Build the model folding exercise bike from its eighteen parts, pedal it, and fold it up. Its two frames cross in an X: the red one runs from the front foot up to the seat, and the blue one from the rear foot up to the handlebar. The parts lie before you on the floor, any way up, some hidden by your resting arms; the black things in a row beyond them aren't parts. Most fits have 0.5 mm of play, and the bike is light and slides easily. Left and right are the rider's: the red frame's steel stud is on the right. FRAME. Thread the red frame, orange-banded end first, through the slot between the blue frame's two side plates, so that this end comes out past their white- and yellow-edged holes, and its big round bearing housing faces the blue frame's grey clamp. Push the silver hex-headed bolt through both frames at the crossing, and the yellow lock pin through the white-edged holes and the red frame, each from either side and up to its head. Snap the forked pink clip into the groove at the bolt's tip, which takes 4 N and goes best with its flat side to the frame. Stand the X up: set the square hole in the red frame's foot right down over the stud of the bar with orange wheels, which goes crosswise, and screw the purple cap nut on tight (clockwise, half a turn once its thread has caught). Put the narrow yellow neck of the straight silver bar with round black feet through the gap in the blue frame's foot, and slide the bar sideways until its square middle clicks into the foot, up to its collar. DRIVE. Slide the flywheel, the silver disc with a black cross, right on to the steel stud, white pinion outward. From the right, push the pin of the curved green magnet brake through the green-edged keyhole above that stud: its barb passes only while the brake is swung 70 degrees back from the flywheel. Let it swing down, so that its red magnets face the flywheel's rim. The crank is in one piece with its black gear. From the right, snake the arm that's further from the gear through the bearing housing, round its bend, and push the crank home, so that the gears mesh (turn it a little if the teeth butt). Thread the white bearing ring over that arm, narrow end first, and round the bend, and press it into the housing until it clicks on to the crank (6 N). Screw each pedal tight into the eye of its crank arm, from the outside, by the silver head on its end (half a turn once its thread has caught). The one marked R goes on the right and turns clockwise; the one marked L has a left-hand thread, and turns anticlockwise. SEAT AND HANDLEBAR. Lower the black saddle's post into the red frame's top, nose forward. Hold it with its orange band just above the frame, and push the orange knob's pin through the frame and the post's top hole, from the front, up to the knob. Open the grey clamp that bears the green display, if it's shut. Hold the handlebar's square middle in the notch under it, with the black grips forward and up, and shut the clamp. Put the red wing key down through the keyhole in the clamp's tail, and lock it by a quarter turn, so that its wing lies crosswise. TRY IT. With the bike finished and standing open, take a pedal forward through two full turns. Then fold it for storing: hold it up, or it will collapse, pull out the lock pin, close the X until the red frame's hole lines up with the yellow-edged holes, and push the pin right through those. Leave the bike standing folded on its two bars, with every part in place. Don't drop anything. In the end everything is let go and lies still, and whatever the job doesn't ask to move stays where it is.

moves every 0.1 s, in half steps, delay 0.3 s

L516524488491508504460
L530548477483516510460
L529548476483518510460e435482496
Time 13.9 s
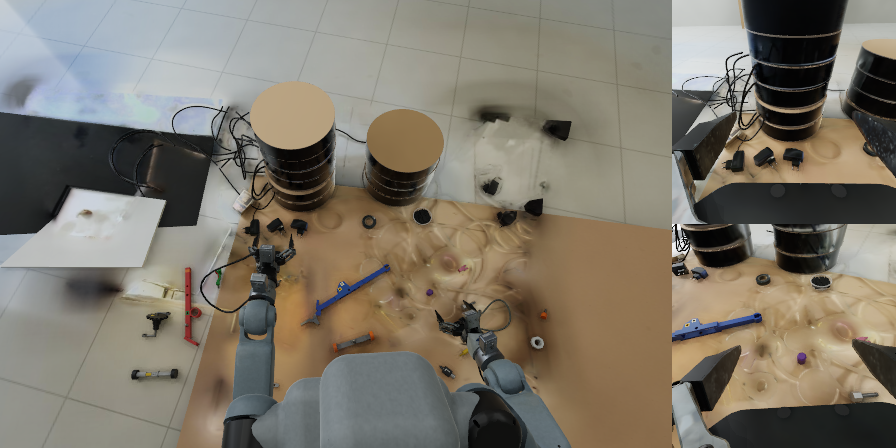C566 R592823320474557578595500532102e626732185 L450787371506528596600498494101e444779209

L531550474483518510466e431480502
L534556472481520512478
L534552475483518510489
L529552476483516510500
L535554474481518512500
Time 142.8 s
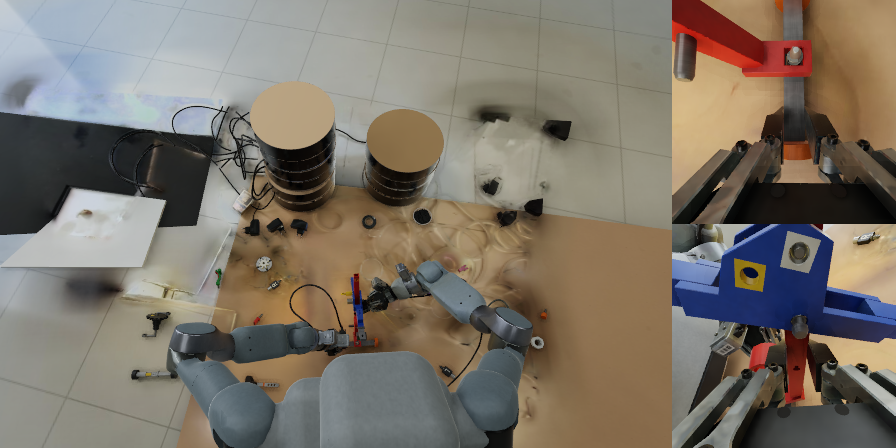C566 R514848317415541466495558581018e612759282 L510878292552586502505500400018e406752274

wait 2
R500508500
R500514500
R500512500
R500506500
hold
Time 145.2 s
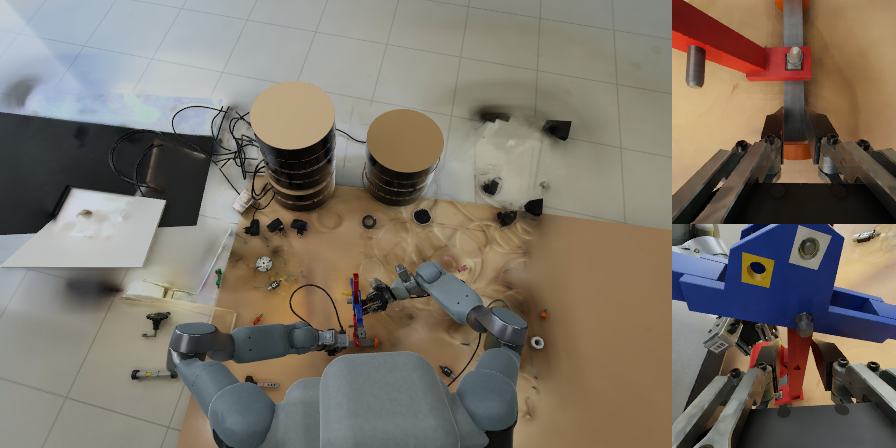C566 R514849317415540466494558581030e610760282 L510878292552586502505500400018e406752274

R571504522510516490512
R569510508510516490509
R562510506511516492500
R566512508513518490500
R565512506513518490500
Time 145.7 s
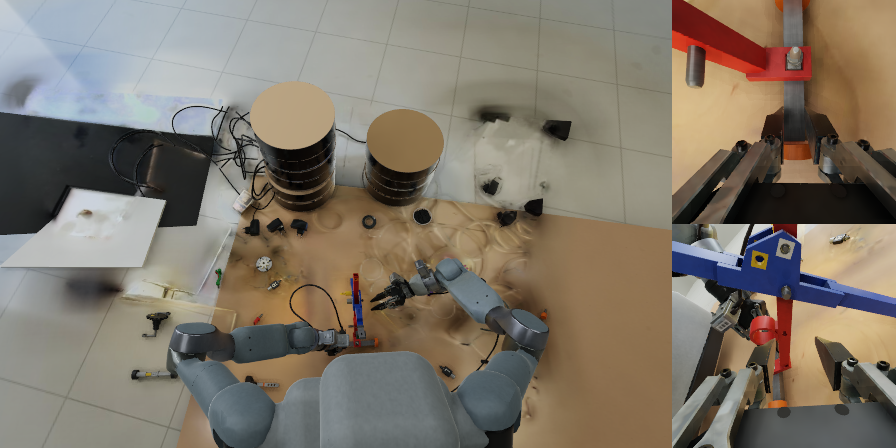C566 R531847323415546474503554584041e620754279 L510878292552586502505500400018e406752274

R564512505513518490500
R565512506512518489500
R562514506512516489500
R562512506513518490500
R565514506513518490500
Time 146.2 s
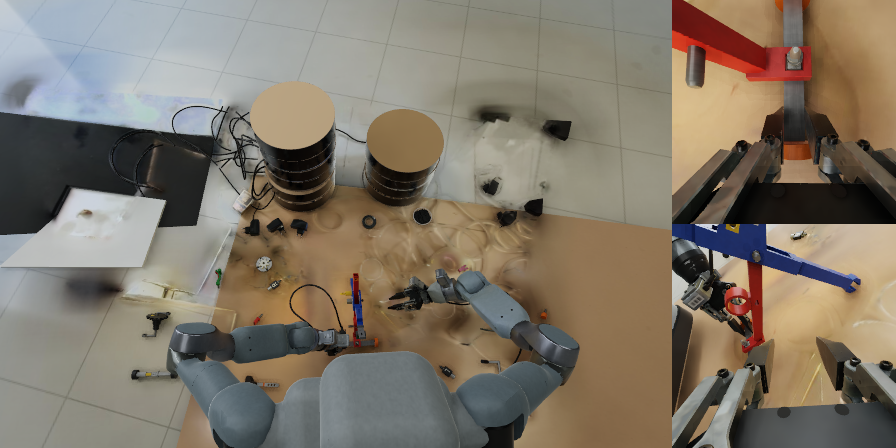C566 R548851326417556493522543588042e632748268 L510878292552586502505500400018e406752274

R565514504512518489500
R563514508512518489500
R566514505512518489500
R565514506510518490500
R566514505512518489500
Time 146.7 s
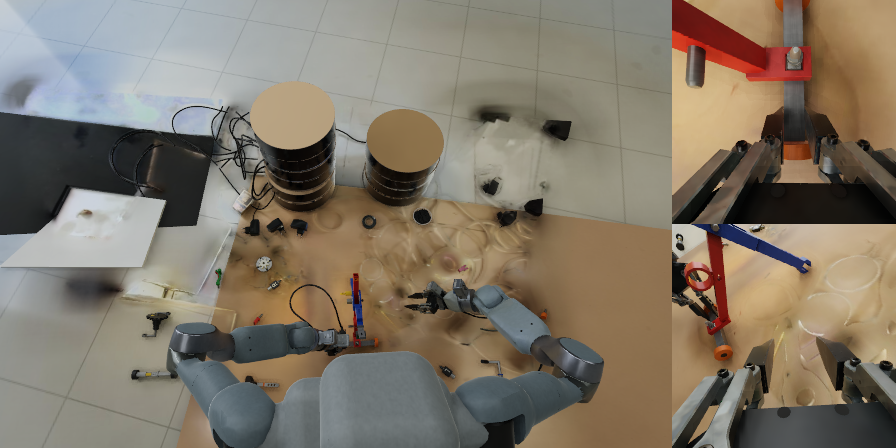C566 R565856328424564513540529587042e640741259 L510878292552586502505500400018e406752274

R569516508513518488500
R565514504512516489500
R564514505510516490500e508494471
R560514507511516492500e504498472
R556512508511516492500
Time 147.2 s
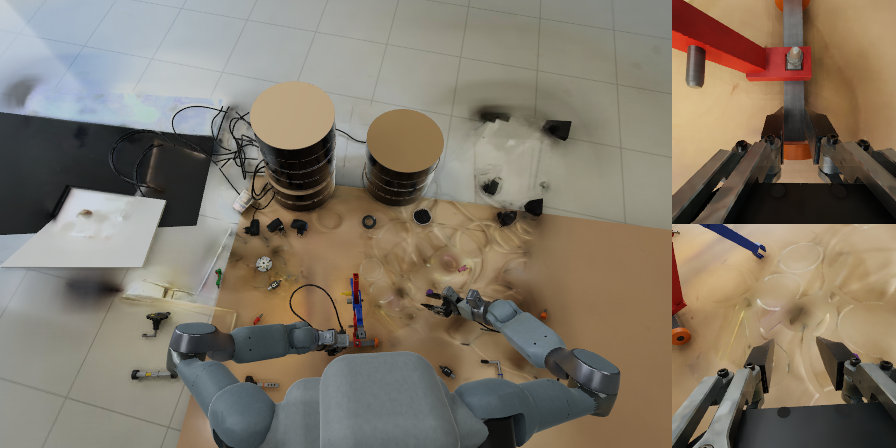C566 R582860331435569533556514581042e644736253 L510878292552586502505500400018e406752274

R550512503507512492500
R528514507504508495500
R512518513502506496500
R504518515503504498500
R502516513
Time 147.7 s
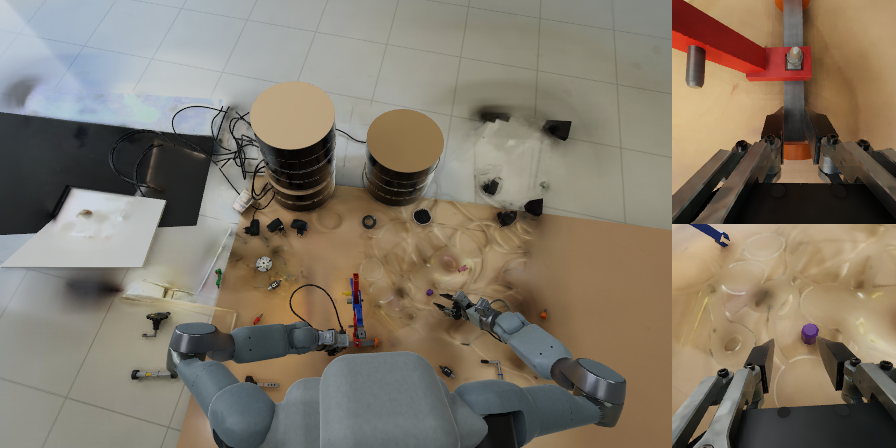C566 R594863333445570546567504575042e645736248 L510878292552586502505500400018e406752274

R505512514503502498500
R505510514
R504510512502504499500
R504512512
R502508506
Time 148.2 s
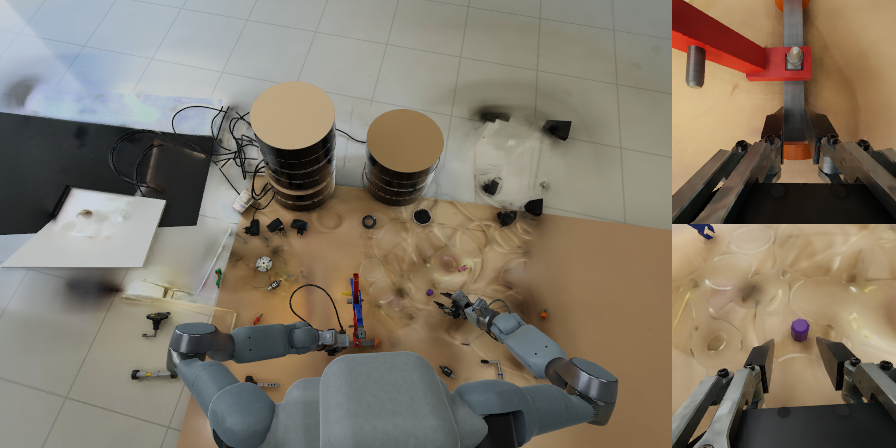C566 R595867335448570548569501573042e643739249 L510878292552586502505500400018e406752274

R504502505
R502500503
hold
hold
hold
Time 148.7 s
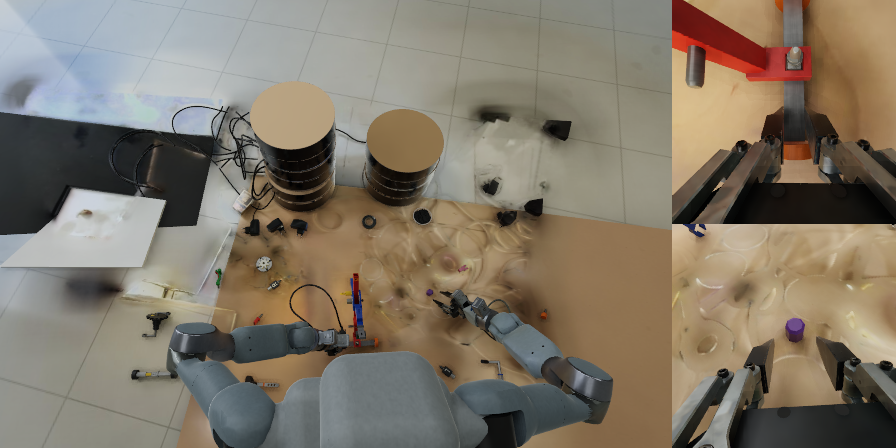C566 R595869337449570550570500572042e642741249 L510878292552586502505500400018e406752274

R497502502502518499492
R494506502500534500492
R476516498497532502494
R476520508498524501500
R475516514500518503500
R488510507500510503500
R495508506
